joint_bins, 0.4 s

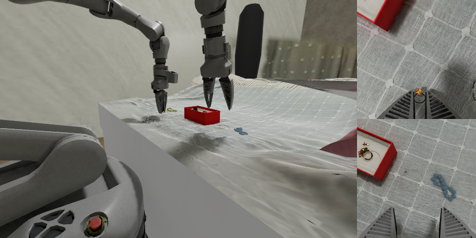R joints 48 -46 -108 -84 124 -57 -28, 609 -202 114, 27 10 -96, 35 -94 0, 73. L joints -50 21 126 -72 -71 56 -34, 558 163 38, 0 1 -100, -90 -44 -1, 17. Camera 119 -655 221, 54 81 -24, 83 -56 0

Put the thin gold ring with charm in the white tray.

128 128 128 128 128 128 128 155 127 122 128 137 130 127 121 26
